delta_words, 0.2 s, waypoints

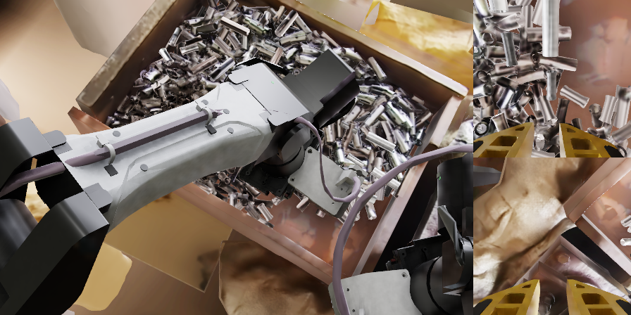R 192 585 67, -1 100 4, -21 -4 98, 19. L 70 659 243, 18 98 8, -53 17 -83, 18. Camera 702, 0 93 37, 100 0 0

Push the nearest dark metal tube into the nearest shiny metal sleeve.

R open 1 L right 4 down 10 near 3 tipnear 2 ccw 1 tipright 1 close 1
